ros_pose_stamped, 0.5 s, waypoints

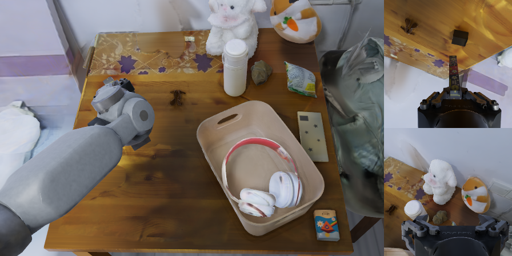R 665 -216 333, 56 9 -83, 16 -99 -1, 102. L 691 275 188, 81 8 -58, -21 97 -16, 20. Camera 65 199 878, 53 -10 -84, -29 -95 -8
right_pose: {position: {x: 0.6651, y: -0.2158, z: 0.3326}, orientation: {x: -0.952, y: -0.075, z: -0.295, w: 0.027}}
right_gripper: {position: 0.1018}
left_pose: {position: {x: 0.6912, y: 0.2746, z: 0.1878}, orientation: {x: -0.129, y: 0.880, z: -0.022, w: 0.456}}
left_gripper: {position: 0.0198}

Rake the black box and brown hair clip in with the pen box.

left_pose: {position: {x: 0.6700, y: 0.2834, z: 0.1783}, orientation: {x: -0.281, y: 0.827, z: -0.114, w: 0.473}}
left_gripper: {position: 0.0128}
